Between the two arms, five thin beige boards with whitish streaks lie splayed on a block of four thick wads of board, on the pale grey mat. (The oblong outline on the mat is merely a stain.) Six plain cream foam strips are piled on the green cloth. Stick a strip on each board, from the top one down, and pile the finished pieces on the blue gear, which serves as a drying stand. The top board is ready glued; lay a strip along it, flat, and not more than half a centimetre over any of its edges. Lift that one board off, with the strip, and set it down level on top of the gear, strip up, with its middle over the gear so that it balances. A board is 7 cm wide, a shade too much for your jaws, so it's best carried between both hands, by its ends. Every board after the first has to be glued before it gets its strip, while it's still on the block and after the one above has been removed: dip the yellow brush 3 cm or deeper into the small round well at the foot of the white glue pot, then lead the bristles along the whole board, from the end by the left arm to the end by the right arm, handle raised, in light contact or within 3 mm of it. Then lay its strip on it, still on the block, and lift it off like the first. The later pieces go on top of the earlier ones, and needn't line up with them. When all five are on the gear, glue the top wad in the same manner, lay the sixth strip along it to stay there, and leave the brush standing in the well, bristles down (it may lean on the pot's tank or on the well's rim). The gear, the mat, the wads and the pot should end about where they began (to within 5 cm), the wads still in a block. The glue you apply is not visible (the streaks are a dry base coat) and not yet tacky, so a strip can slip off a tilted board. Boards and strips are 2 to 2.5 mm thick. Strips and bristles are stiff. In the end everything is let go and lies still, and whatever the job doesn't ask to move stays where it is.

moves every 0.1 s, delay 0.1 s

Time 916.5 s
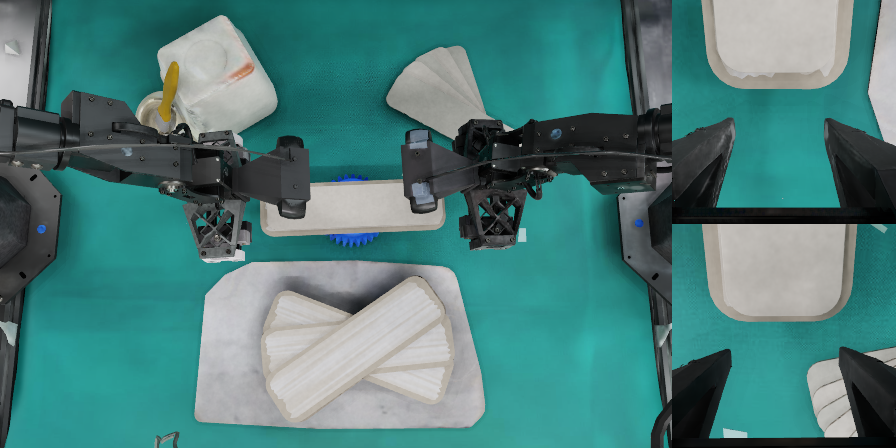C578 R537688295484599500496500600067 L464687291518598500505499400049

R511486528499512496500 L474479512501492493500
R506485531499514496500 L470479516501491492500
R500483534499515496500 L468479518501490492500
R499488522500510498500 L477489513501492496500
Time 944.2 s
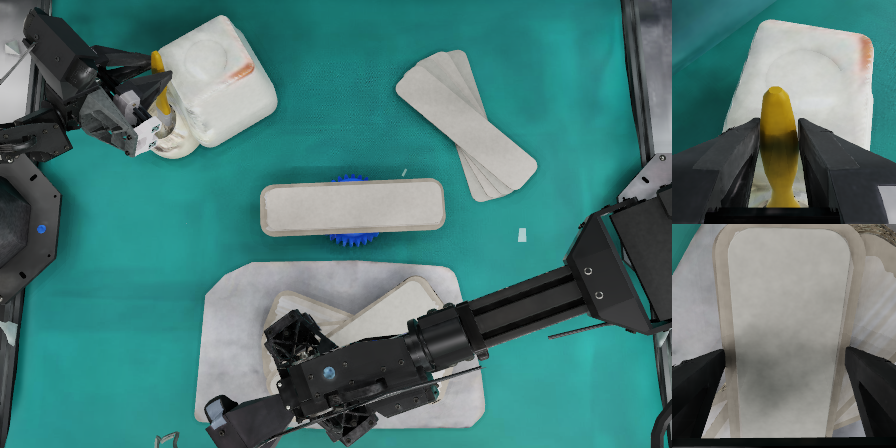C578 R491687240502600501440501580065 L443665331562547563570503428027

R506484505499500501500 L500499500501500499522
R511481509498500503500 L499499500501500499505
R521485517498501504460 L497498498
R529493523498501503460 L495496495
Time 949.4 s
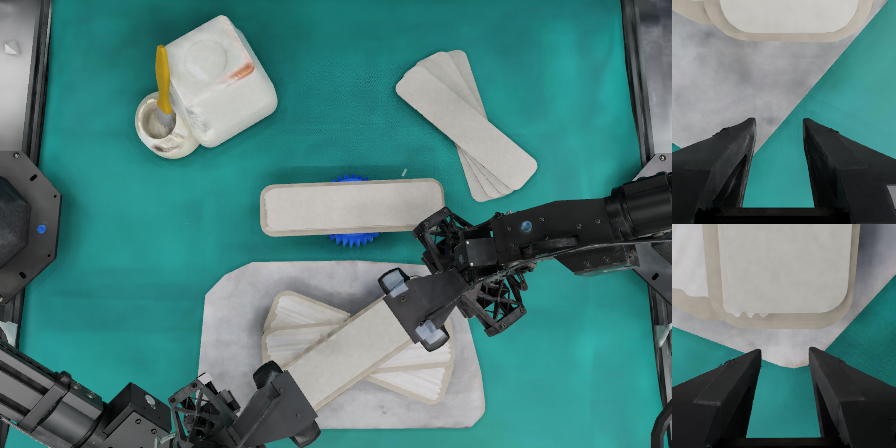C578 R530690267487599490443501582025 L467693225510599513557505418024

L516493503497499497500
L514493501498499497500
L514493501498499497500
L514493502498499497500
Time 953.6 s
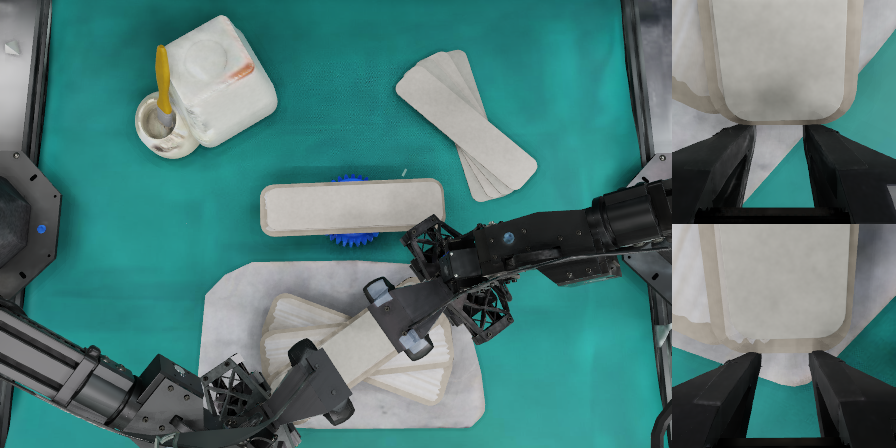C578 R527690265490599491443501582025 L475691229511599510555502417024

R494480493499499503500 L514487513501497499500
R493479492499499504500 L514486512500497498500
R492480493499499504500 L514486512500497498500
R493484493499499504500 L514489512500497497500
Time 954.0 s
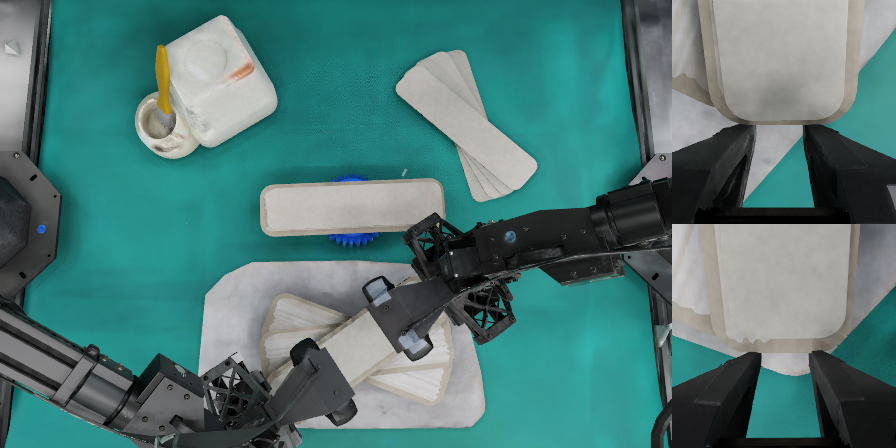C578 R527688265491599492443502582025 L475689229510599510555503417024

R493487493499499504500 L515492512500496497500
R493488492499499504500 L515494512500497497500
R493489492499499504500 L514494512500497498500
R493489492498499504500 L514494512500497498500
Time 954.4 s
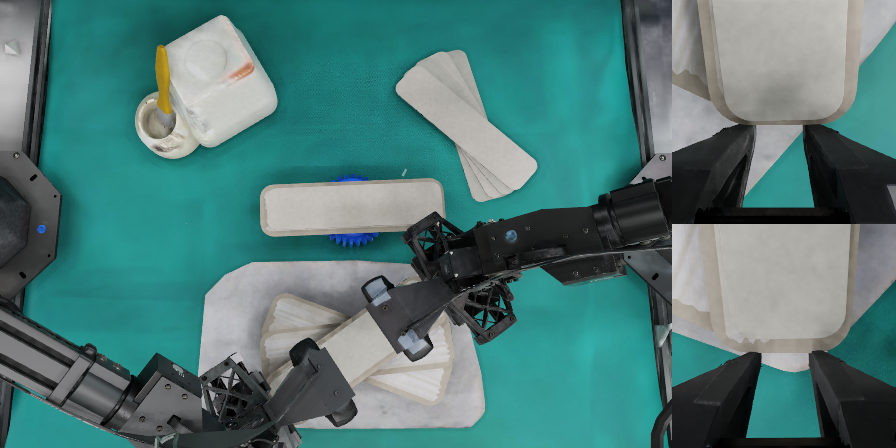C578 R527687265491599492443502582025 L475688229510599510555503417024

R493489492498499505500 L514495512500497498500
R493489492498499505500 L515495513500497497500
R493489493499499504500 L515495512500497497500
R493490493499499504500 L515495513500497497500
R494490493499499504500 L515495513500497497500
R494486493499499504500 L515491513500497497500
R493482492499499504500 L514487513500496497500
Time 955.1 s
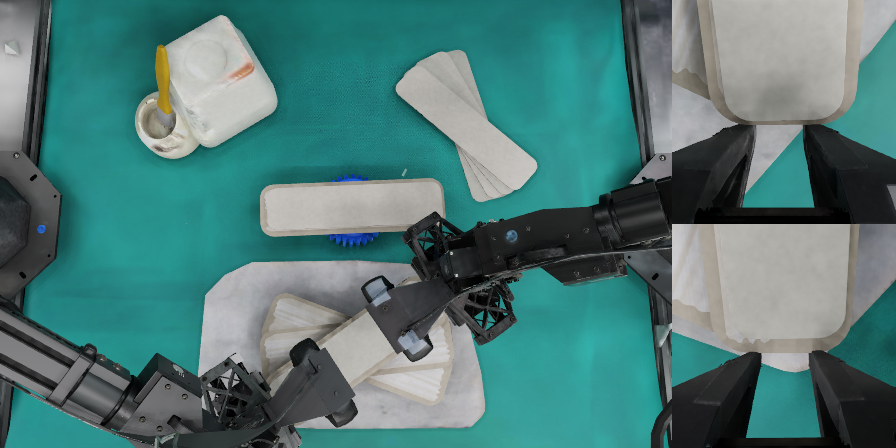C578 R527687265491599492444502583025 L475688229510599510555503417024

R493478494498500504500 L514482516501498497500
R494475496498501505500 L513480519
R496479503499504505500 L511485531500502497500
R496484510499507504500 L509491541500505498500
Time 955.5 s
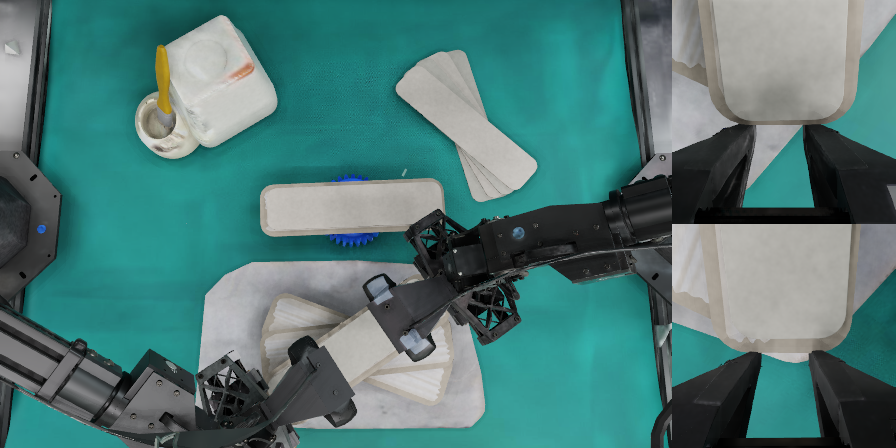C578 R527682265490599492445501584025 L475683231511599509552502415024

R498490517499509504500 L508496552500506498500
R500492520499511504500 L508498558501506498500
R499493516499510504500 L509498552501504497500
R498492515499510504500 L508498551501504497500
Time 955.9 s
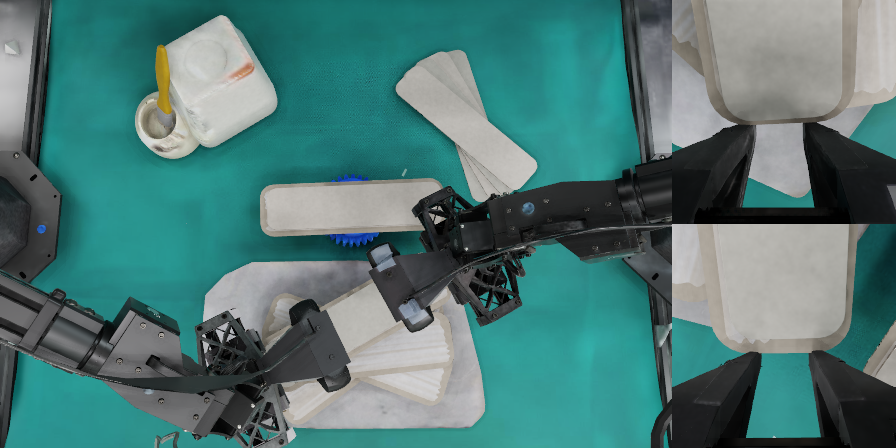C578 R529681273490599494455501589025 L473682244511599507542502409024

R498492516499510504500 L507498552501506497500
R496492515499509504500 L508498547500505497500
R496493516499510505500 L507498548500505497500
R496493517499510505500 L506499550500507497500
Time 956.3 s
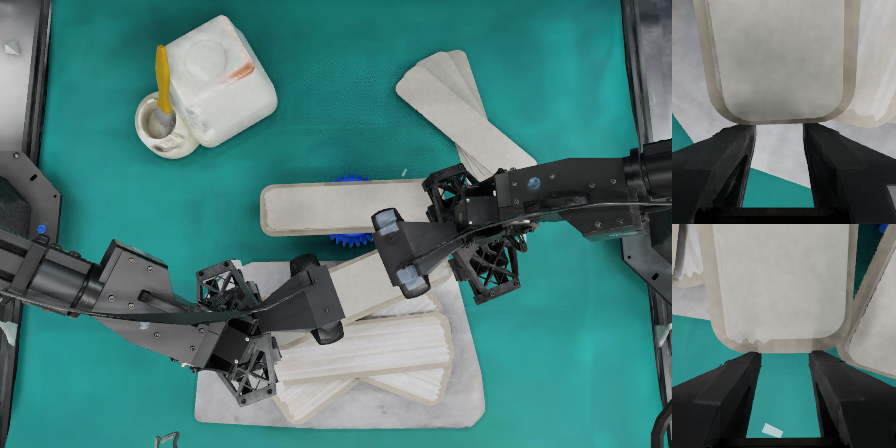C578 R530681279490599495465501594025 L471682256511599505532501405024

R495492515499509505500 L507499545500505497500
R495492516500510505500 L507498545500505497500
R495492517500510505500 L507498546500507497500
R495492515500509505500 L507498541500506496500
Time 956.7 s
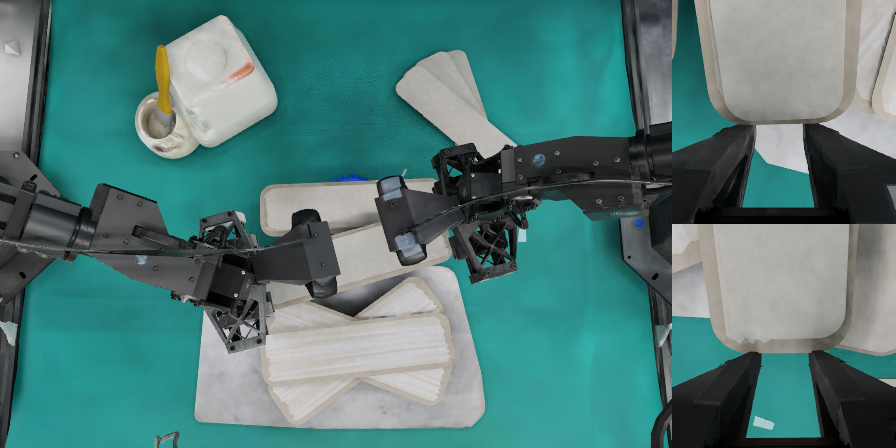C578 R531681286489599496478501597025 L469682271511599503520501402024

R494493517500509505500 L507498542500506496500
R494493517500510505500 L507498541500508496500
R493493515500509505500 L507498535500506496500
R493494513500507505500 L507500531500505496500
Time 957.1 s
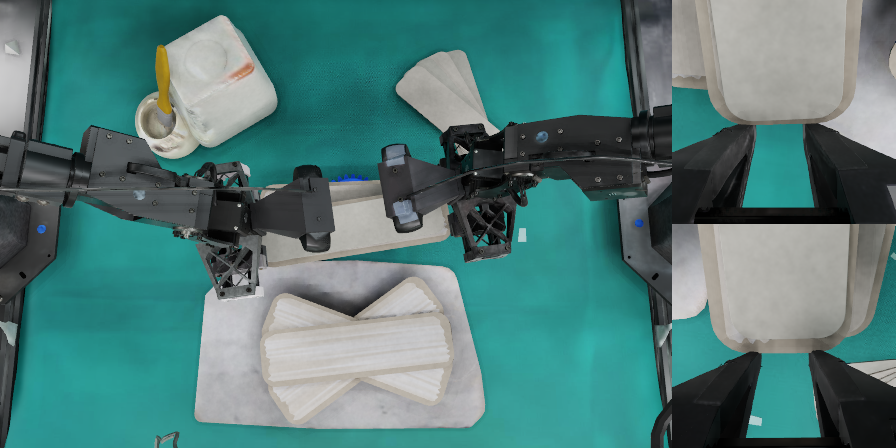C578 R531681292488599498488501599025 L468682284512599501511500401024

R493496511500506505500 L507502525500505497500
R493497508500505504500 L508502518500503497500
R494502505500503504500 L509506511499502497500
R494506502500502504500 L508510505499501497500
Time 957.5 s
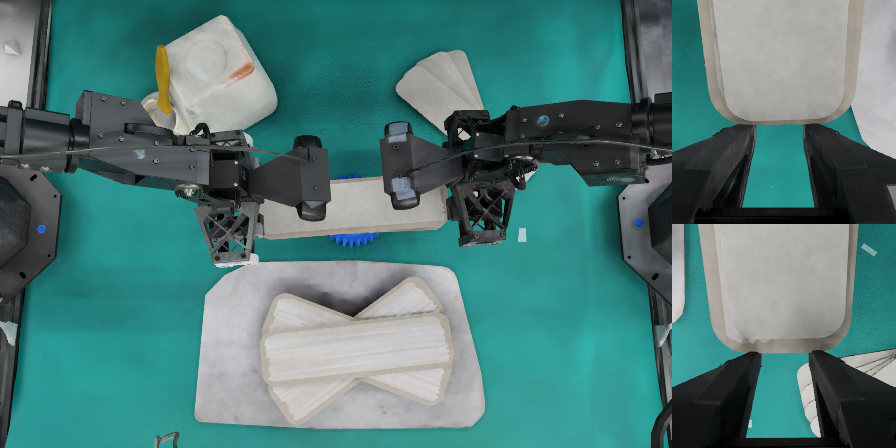C578 R531682294487599498493501600025 L468683290512599500506500400024

R493507501500501504500 L509511504500500497500
R494507500500501503500 L509511502
R494507500 L509512501
R494507500 L509512501
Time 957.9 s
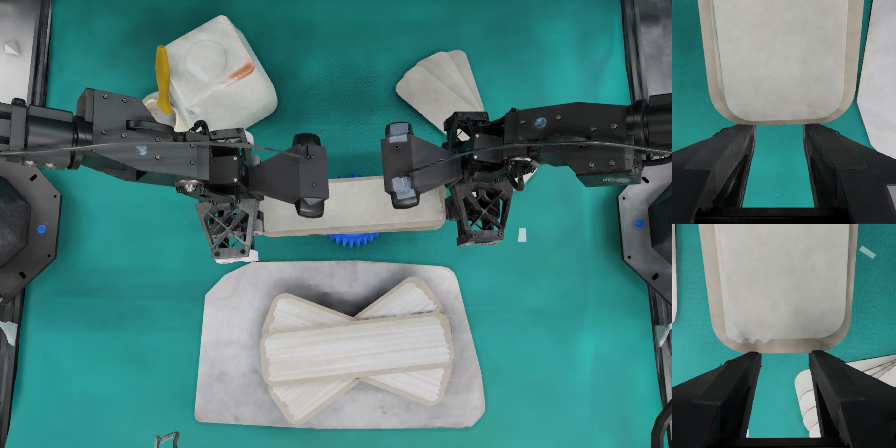C578 R531685295487599499493501600025 L468685290513599500506499400024

R494507500 L509512501
R494506500 L509510501
R494505500 L509509501
R494502500 L508507500
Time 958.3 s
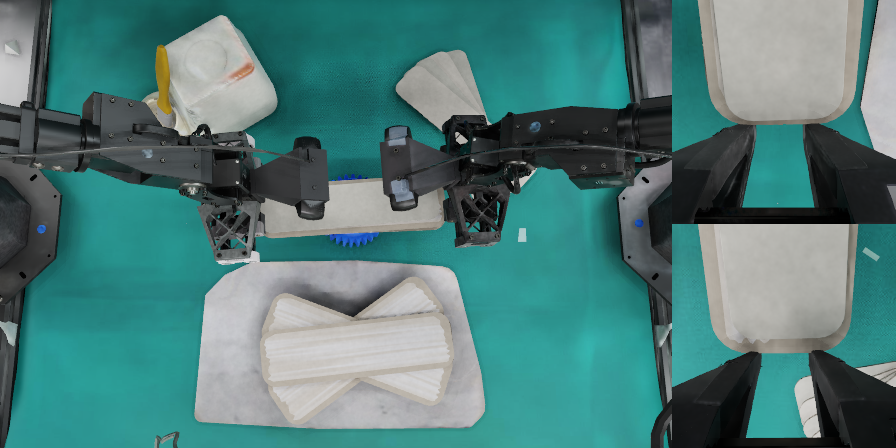C578 R531687295487599499494501600025 L468688290513599500506499400024

R495501500 L509506501
R494499500 L509504501
R494499500 L508504501
R494499500 L508504501
R494499500 L508504500
R494499500 L508504501
R494499500 L509503500
R494499500 L508504501
R494499500 L508504500
R494499500 L508505501
R495499500 L508505501
R496499500 L507506500
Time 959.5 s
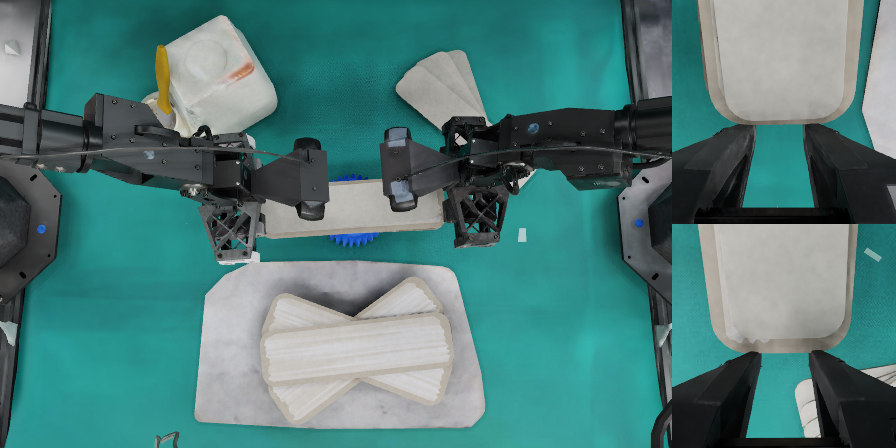C578 R531688295487599499494501600025 L468688290513599500506499400024

R501498500 L500504500
R507498501 L494503500
R513498501 L487502500
R519499501 L482501499
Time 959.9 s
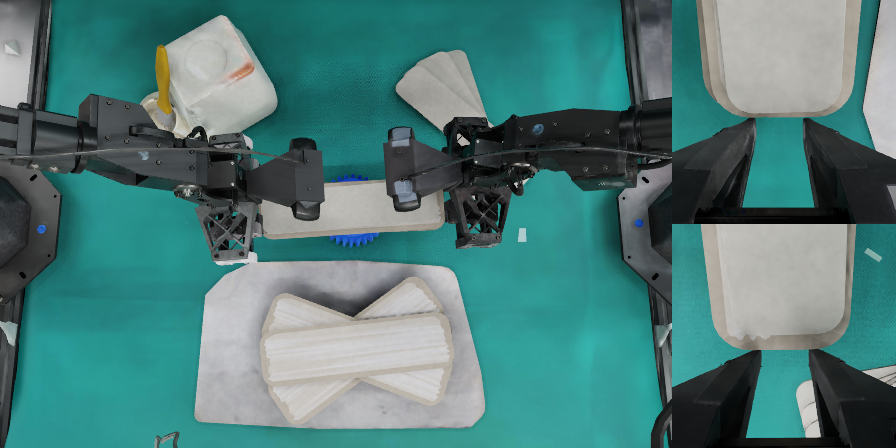C578 R533688294484599498494501600025 L466688290516599500506499400024

R517498504500501500540 L485501500500499500526
R514497505500502500540 L490500501500499500526
R514492516500508498531 L487494507500494496515
R516488526500513497512 L483486513500490493500
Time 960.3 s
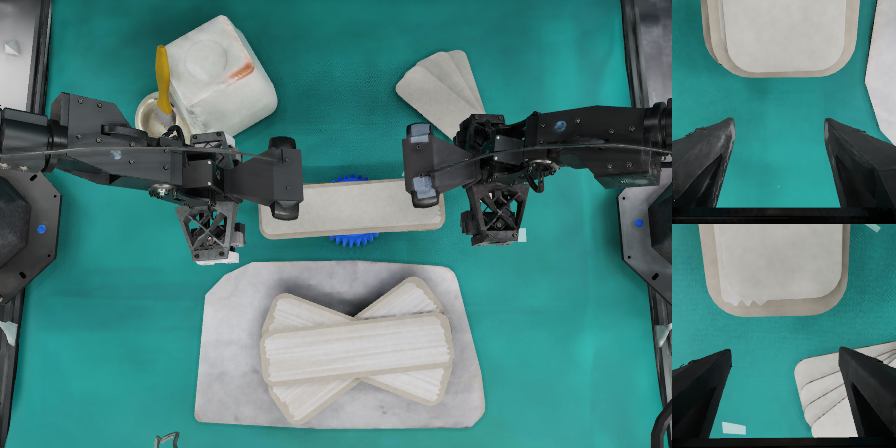C578 R537686296484599499497501600066 L462686291518598501508500400049

R513486533500516496500 L479481519501487491500
R507486535500517496500 L475481521502486490500
R502487531500515498500 L476484518502488492500
R496489531500515498500 L475486519502488492500
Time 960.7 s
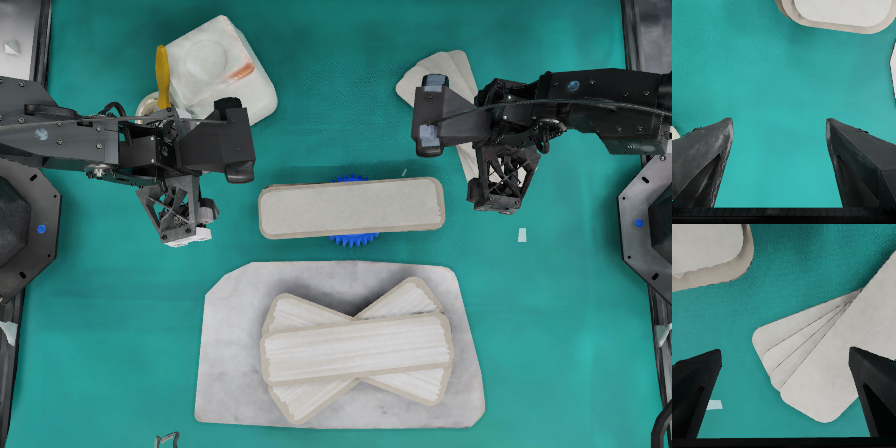C578 R541683307489599501517501599070 L454678297530595507523500403050

R493492531500516497500 L474486521502487492500
R492495530500515497500 L474487522502487493500
R490497531499515496500 L475488524503487493500
R486498532499517496500 L475489526504487493500
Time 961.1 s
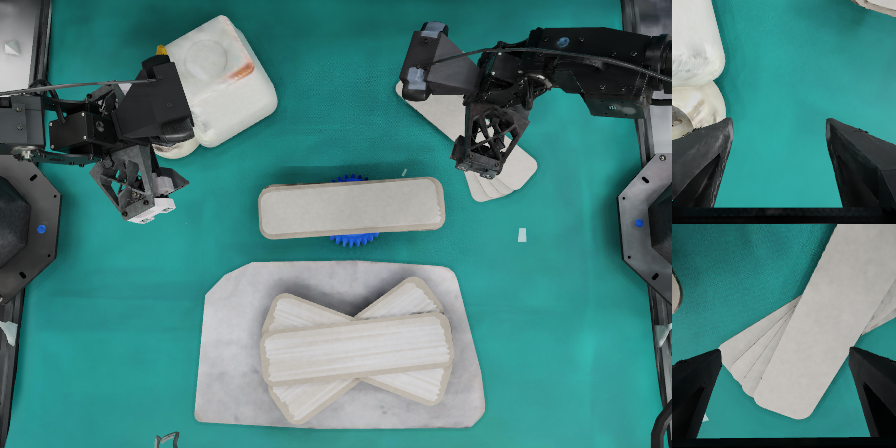C578 R538680317493600502535501594070 L445670305540590516538499407050

R487498529499515497500 L478492524503488494500
R485500530499516497500 L482493528504487493500
R482501532499517497500 L486493532504486492500
R485501527499514497500 L490496528504489494500
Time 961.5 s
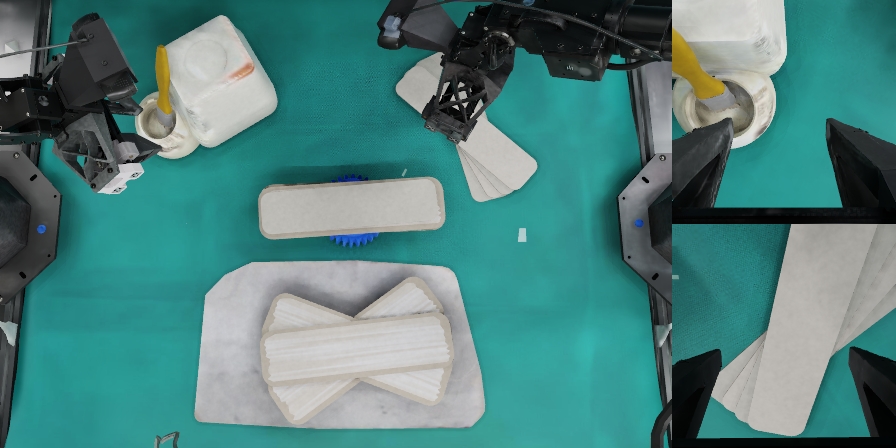C578 R532680327498600501553500585070 L438665314547584528552499414050

R488501523499511498500 L497499525503490496500
R491501518499509498500 L503502522503491497500
R492500515499508499500 L505504520503493498500
R494500512499507499500 L504505518502494499500
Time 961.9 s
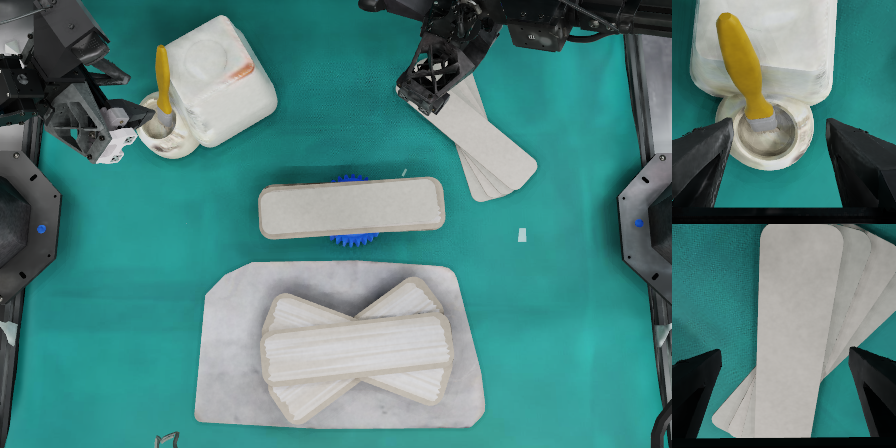C578 R529681333501600500562500578070 L438662322550578538561499421050

R495499510500506500500 L504506515501495499500
R496499508500504500500 L503506510500497500500
R498499506 L504507508500497501500
R499498504 L505508508500497501500
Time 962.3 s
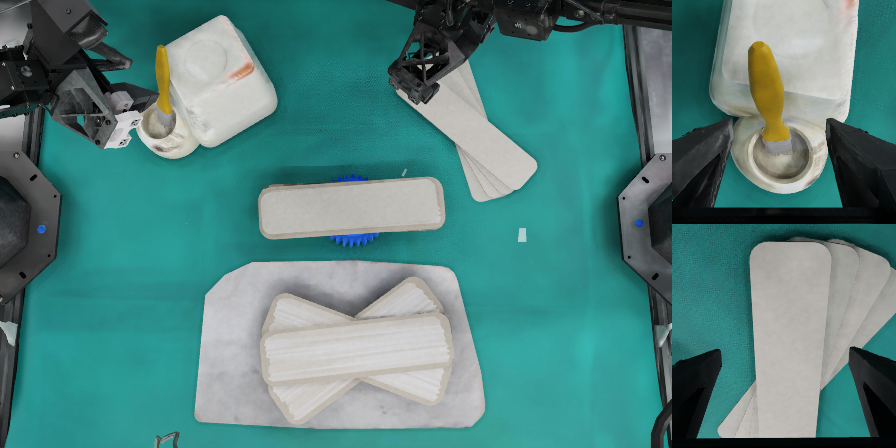C578 R527682335501600499566500575070 L438662326550576542565499424050

R499498504 L507508508
R499498504500502500500 L507507509500498501500
R499497505 L507507509500497501500
R499498503 L506505507
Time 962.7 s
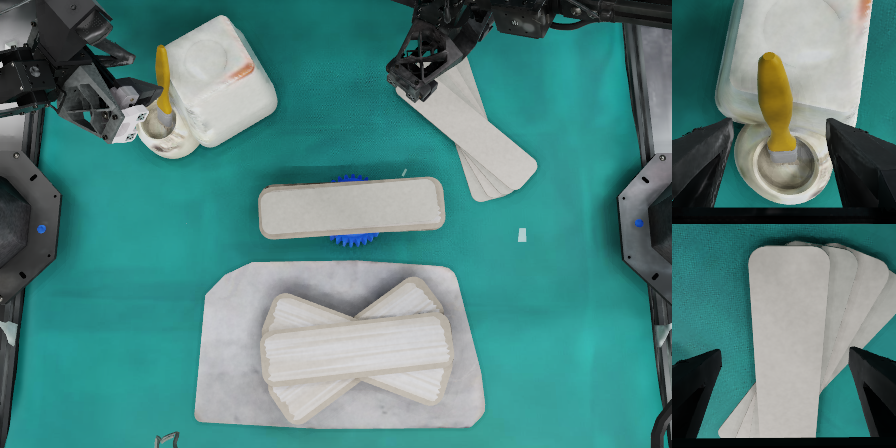C578 R527681336501600499567500575070 L439663328549575545567500426050

R499499502 L506504504
L506503503
L505503502
L505504503
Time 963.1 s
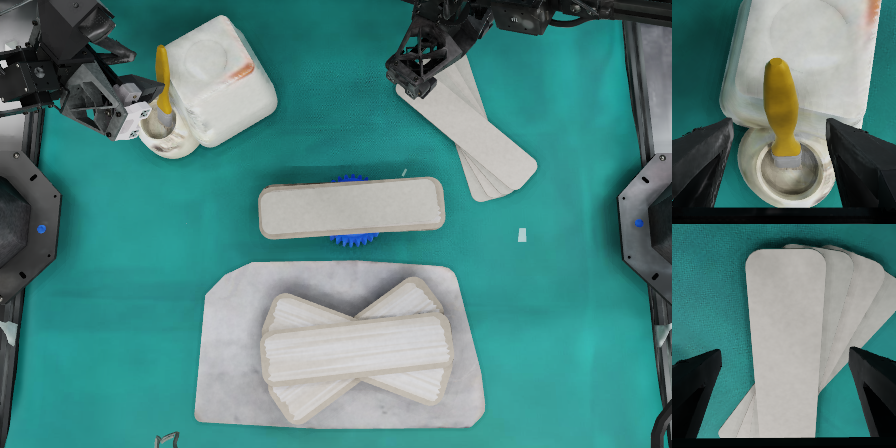C578 R527681337501600499567500574070 L439663329549575545568500426050

L505504502
L504502502
L502501501
hold
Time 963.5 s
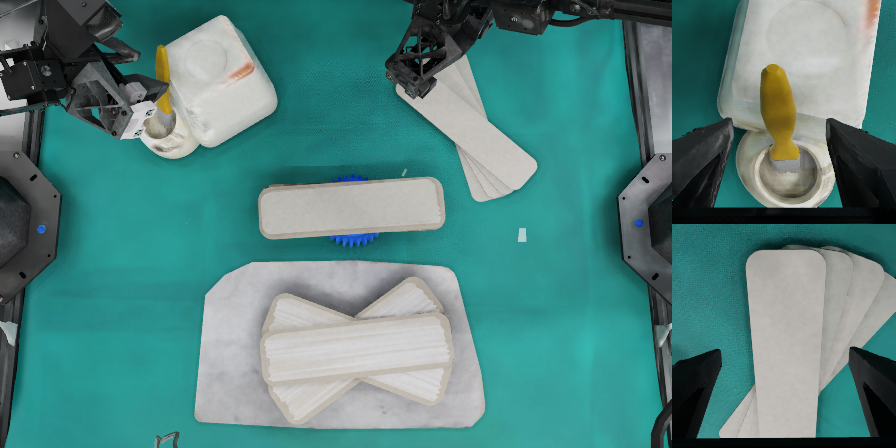C578 R527681337501600499567500574070 L440664329548575545568501426050

hold
hold
hold
R502506498 L502502502499500499490
R503511496 L502505503499499499490
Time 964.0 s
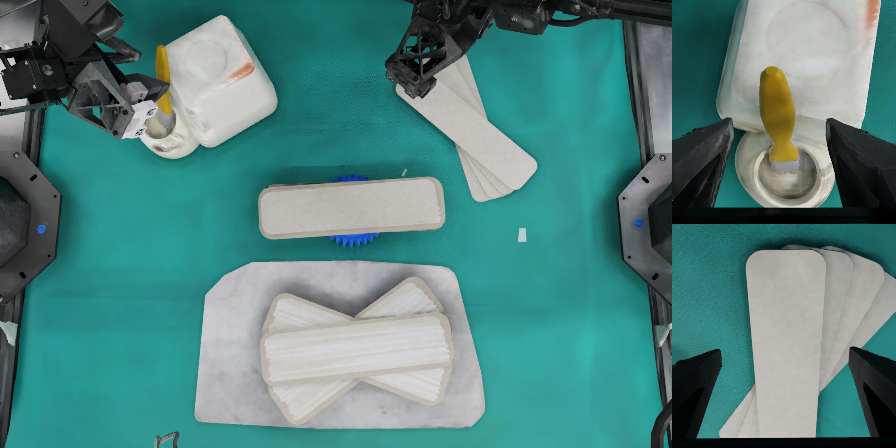C578 R527681337501600499567500574070 L440664329548576544568500426046

R506523492 L504509506498499499494
R509534487 L506512506497499499500
R509533489 L505511507497499499500
R506529489 L505509506
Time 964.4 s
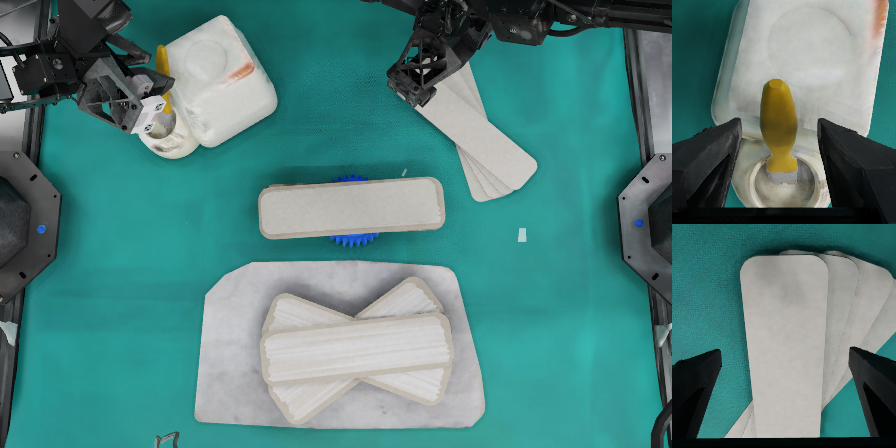C578 R528689336500600500568500573070 L442667332549576543569496428040

R505524491 L503505503
R504522493 L502502500
R503518494
R503516494
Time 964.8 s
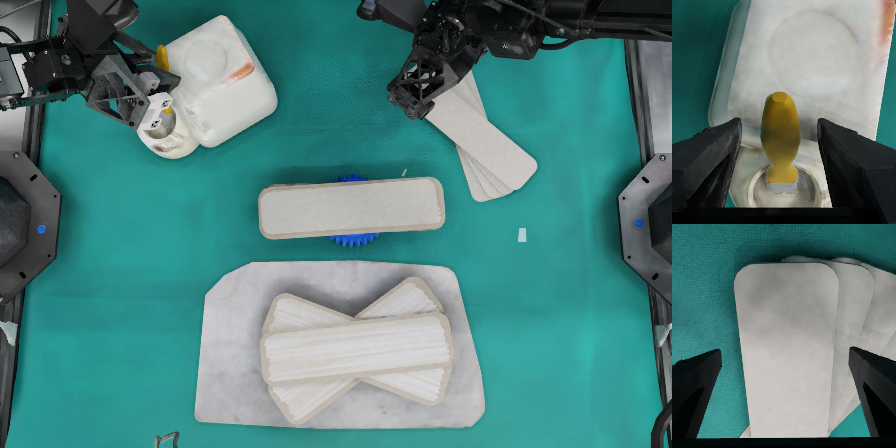C578 R528696335500600500568500573070 L443668333549576543569496428040

R504511493
R505508494
R504505494 L500500499499500500471
R504504494 L500500500499500500471
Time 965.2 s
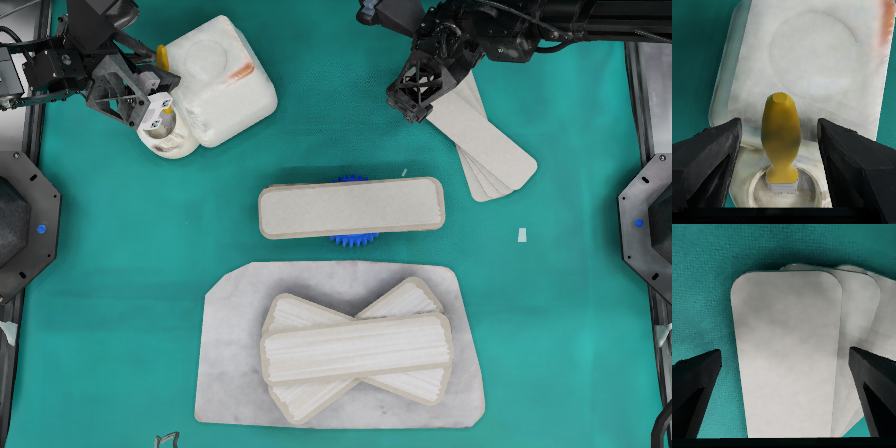C578 R528697335500600500568500573070 L443668333549576542569495428028

R505505494 L500501500500500500483
R504504494 L500500500500499500492
R503503495 L499500500500500500492
R502502496 L500500500500500500492
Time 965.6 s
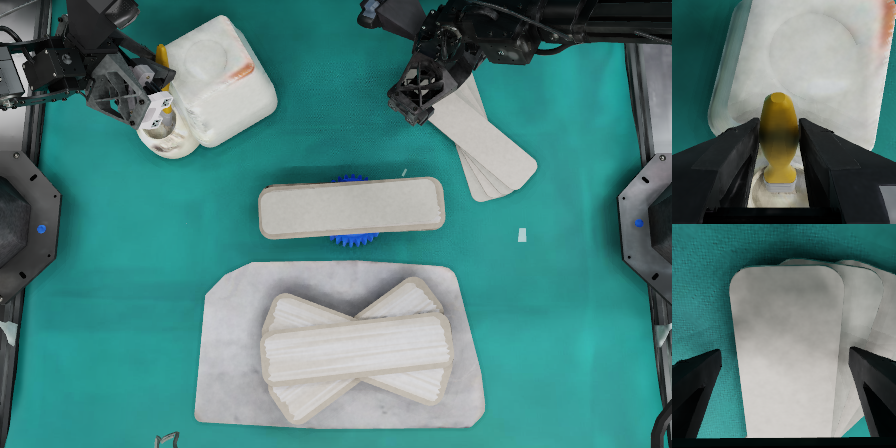C578 R529698334500600499568500574070 L443668333549576542569495428020

R502502497
R501501497
R501501497 L500499500
R501501497 L499498500
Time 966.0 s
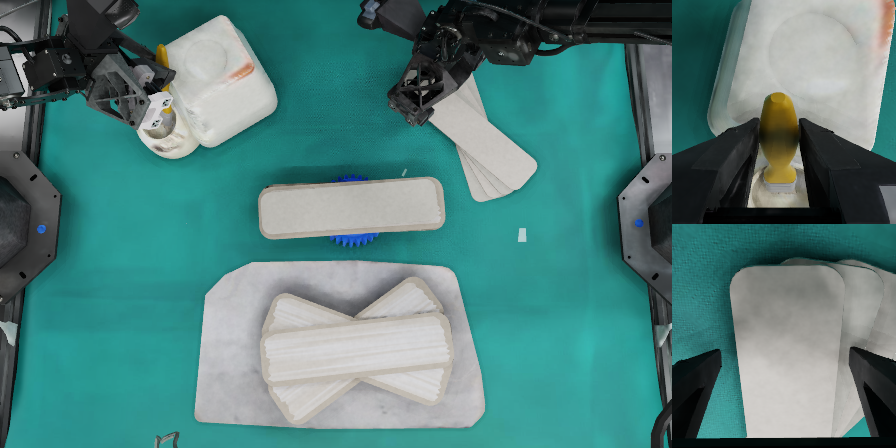C578 R529698334500600500568500574070 L443668333549576542570495428020

R501501497 L500486500
R501501498 L500475500
R501501497 L501463500
R501501497 L501459500
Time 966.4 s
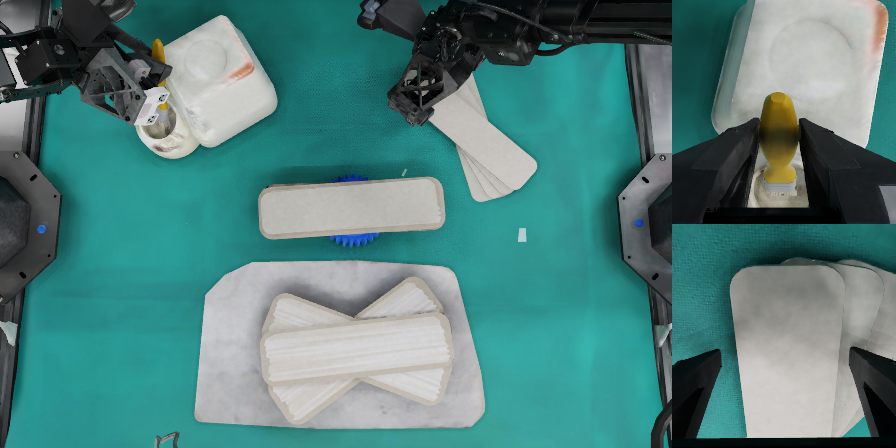C578 R529698334500600500568500574070 L443662333548577542569496428020

R501501498 L501465500
R501501497 L504469490500502500490
R501501498 L506470481500504500490
R501501498 L511479468500507500490
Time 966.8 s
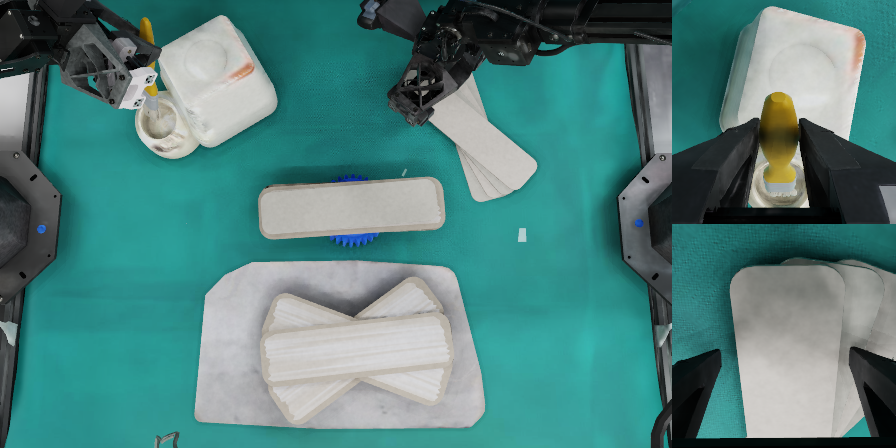C578 R529698334500600500568500574070 L443651330549577541569496427019

R501501497 L513489463501509500490
R501501497 L514496460501510501490
R501501497 L509497473501507500490
R501501497 L509498473501506500490
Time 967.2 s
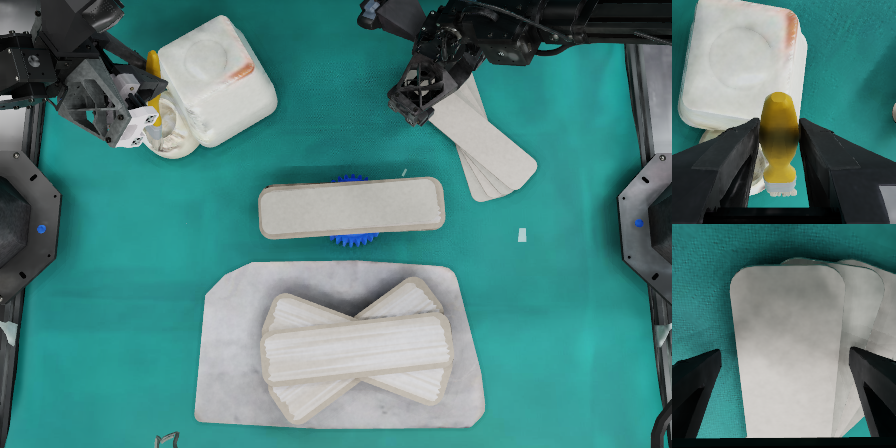C578 R529698334500600500568500574070 L448649317552577536561496421019

R501501498 L510499470501506500490
R501501497 L513501460502509501490
R501501498 L510501470502508501490
R501501498 L510500471502508501490
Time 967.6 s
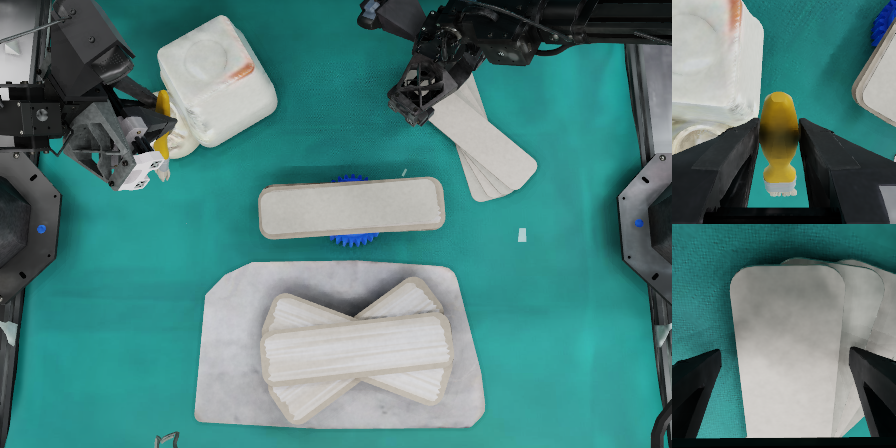C578 R529698334500600500568500574070 L451649306554577532555497416019

R501501497 L511500469501507501490
R501501498 L514501460501509501490
R501501498 L511500470501507501490
R501501498 L510500471502507501490
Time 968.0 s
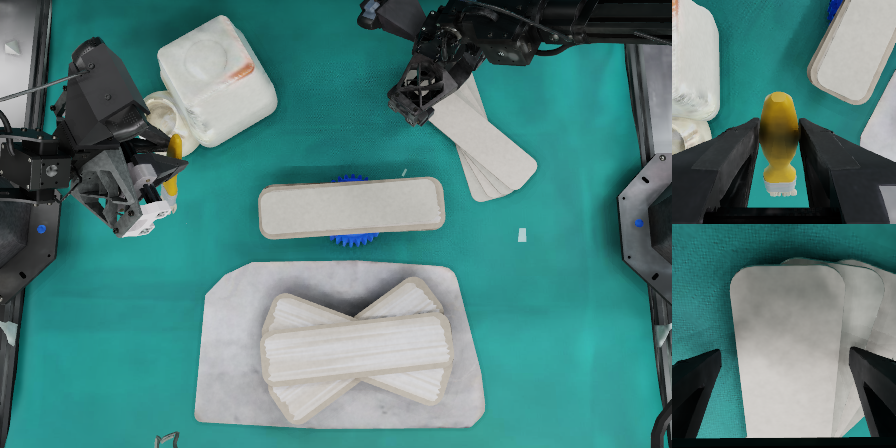C578 R529698334500600500568500574070 L455650295556578528547497412019

R501501497 L511500469502507500490
R501501497 L513501460501509500490
R501501497 L511500469501507500490
R501501498 L510500471502507500490
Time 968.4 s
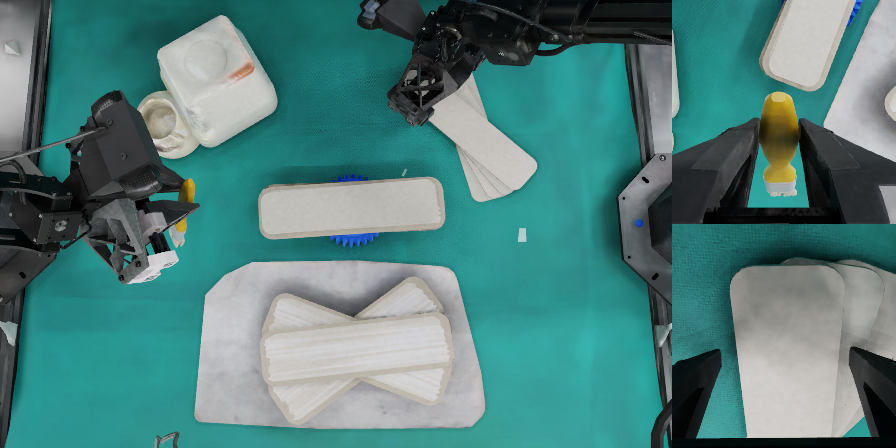C578 R529698334500600500568500574070 L458651284558578524540498409019

R501501497 L511500468502507500490
R501501497 L513500460501509500490
R501501497 L510500469501507500490
R501501497 L510499470501507500490
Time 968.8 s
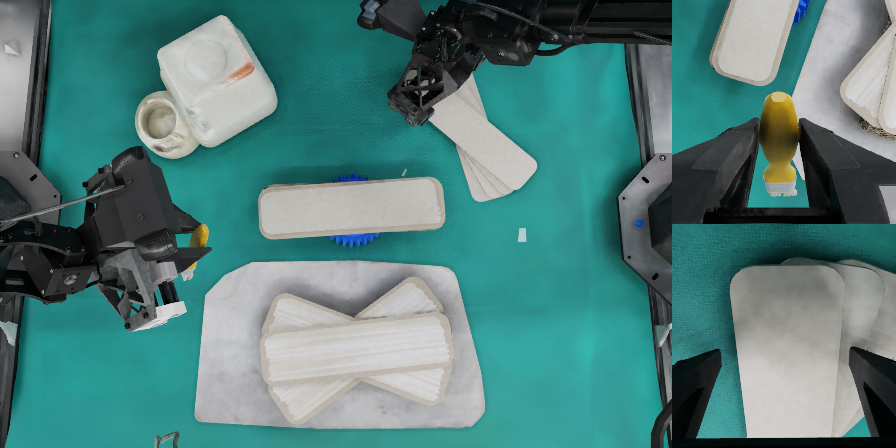C578 R529698334500600500568500574070 L462651272559578520533499406019

R501501497 L511499467502507500490
R501501498 L513500460501508500490
R501501497 L509500470501507500490
R501501498 L510499471501507500490
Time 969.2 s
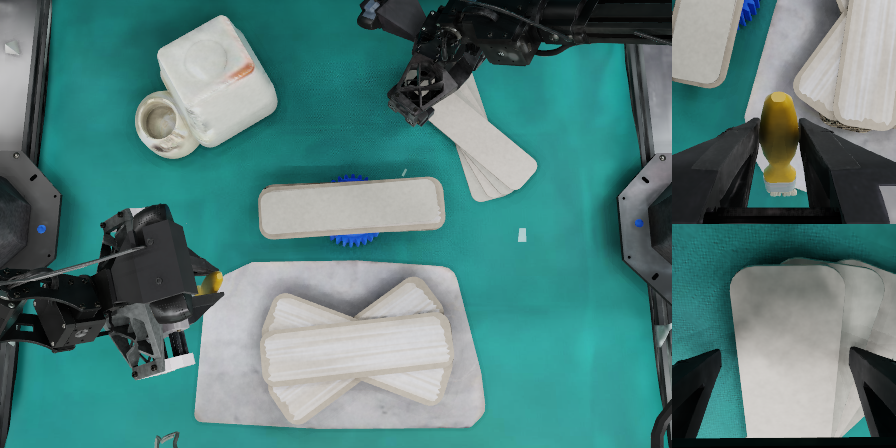C578 R529698334500600500568500574070 L465652261560579515525500403019

R501501497 L512499467501507500490
R501501497 L512500460501508500490
R501501497 L508499470501507500490
R501501497 L511499477501506499490
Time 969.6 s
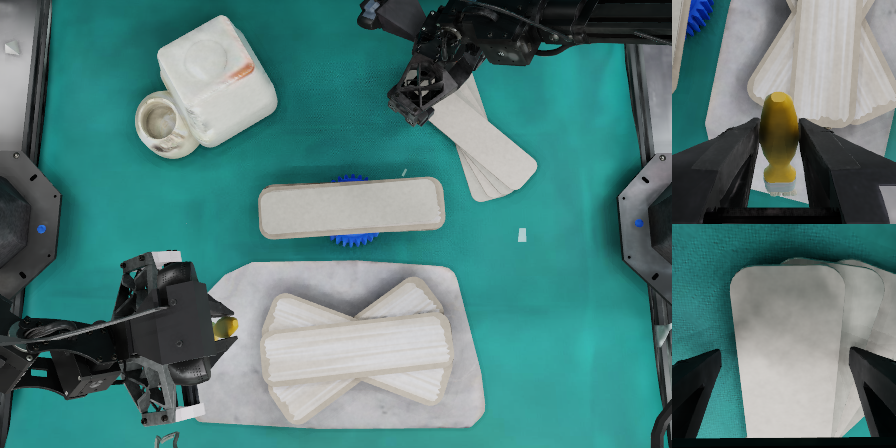C578 R529698334500600500568500574070 L469653250560579511517501402019

R501501497 L514500482500504499490
R501501497 L515500482500504499490
R501501497 L509499487500504499490
R501501497 L509499493
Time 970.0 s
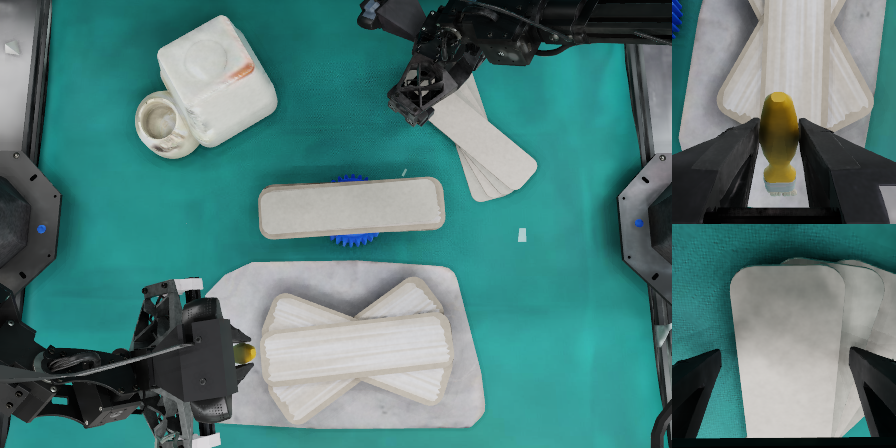C578 R529698334500600500567500574070 L474654245560579509514501401019

R501501497 L510499496
R501501497 L511498498
R501501497 L511498501
R501501497 L510497502
